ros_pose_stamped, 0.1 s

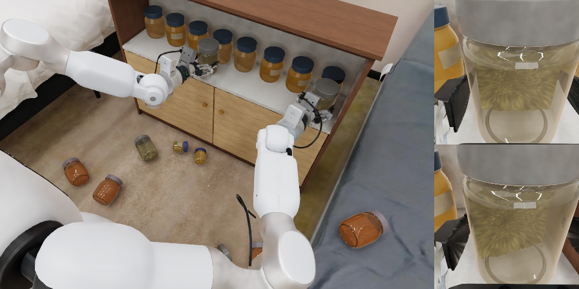R 805 -375 500, 97 -20 -14, -20 -98 1, 80. L 800 64 494, 98 -13 -15, -14 -99 -1, 79. Camera 6 -415 1171, 53 29 -80, 51 -86 3
right_pose: {position: {x: 0.8048, y: -0.3746, z: 0.4997}, orientation: {x: 0.753, y: -0.074, z: 0.651, w: 0.068}}
right_gripper: {position: 0.0800}
left_pose: {position: {x: 0.7998, y: 0.0645, z: 0.4943}, orientation: {x: 0.757, y: -0.054, z: 0.650, w: 0.042}}
left_gripper: {position: 0.0794}

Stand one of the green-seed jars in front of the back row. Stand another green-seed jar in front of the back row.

right_pose: {position: {x: 0.8080, y: -0.3715, z: 0.4974}, orientation: {x: 0.751, y: -0.073, z: 0.653, w: 0.066}}
right_gripper: {position: 0.0657}
left_pose: {position: {x: 0.8028, y: 0.0647, z: 0.4925}, orientation: {x: 0.756, y: -0.052, z: 0.651, w: 0.043}}
left_gripper: {position: 0.0663}
